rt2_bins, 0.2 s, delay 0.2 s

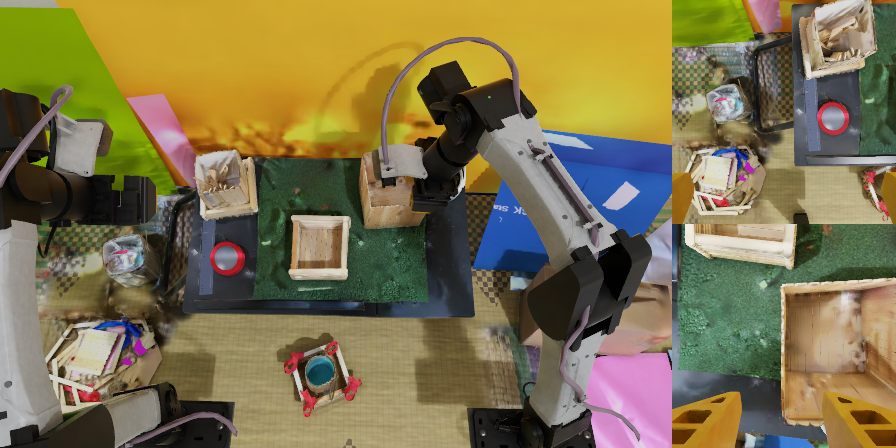R 369 -95 380, 3 29 -96, 99 9 6, 42. L 277 354 495, 46 -2 -89, -1 -100 2, 94. Camera -30 36 1069, 43 0 -90, 2 -100 1

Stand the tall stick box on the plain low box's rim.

0 128 127 124 128 128 127 142 128 128 128 128 128 128 0
